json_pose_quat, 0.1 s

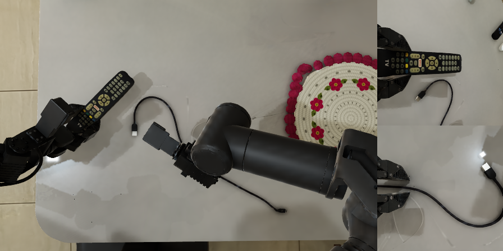R 264 -203 17, 0 0 -100, 82 -57 0, 24. L 365 65 76, 39 -37 -85, -70 -72 -1, 48. Camera 305 -158 902, 4 -4 -100, -1 -100 4
{"right": {"position": [0.264, -0.203, 0.017], "rotation": [0.001, 0.885, 0.466, 0.000], "gripper": 0.024}, "left": {"position": [0.365, 0.065, 0.076], "rotation": [0.102, 0.890, -0.362, 0.258], "gripper": 0.048}}

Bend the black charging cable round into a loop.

{"right": {"position": [0.260, -0.209, 0.044], "rotation": [0.002, 0.884, 0.467, -0.001], "gripper": 0.026}, "left": {"position": [0.366, 0.065, 0.076], "gripper": 0.004}}
